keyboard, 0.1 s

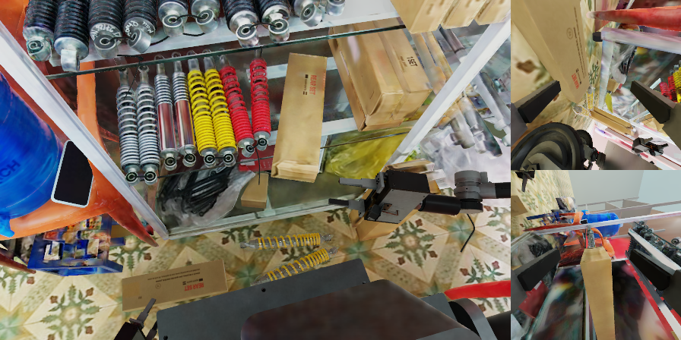R 187 686 292, -99 -6 10, 7 -99 12, 82. L -291 1060 72, 31 38 87, -8 -90 42, 82. Camera 1210, 0 89 45, 100 0 0

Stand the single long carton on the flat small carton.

R> a4 f1 w22 i2 e1 l2 L> x1
